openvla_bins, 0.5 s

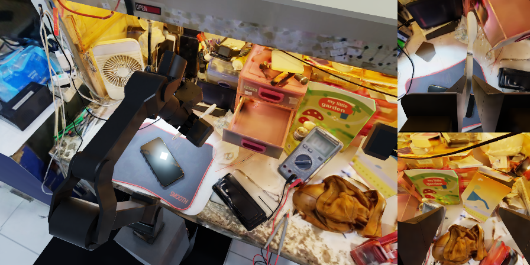R 425 30 510, 38 -19 90, 88 37 -30, 86. L -26 -20 700, 33 27 91, 71 56 -42, 7. Camera 720, -2 -58 -81

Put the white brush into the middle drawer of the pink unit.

128 128 128 128 128 128 254 176 114 138 126 152 166 0
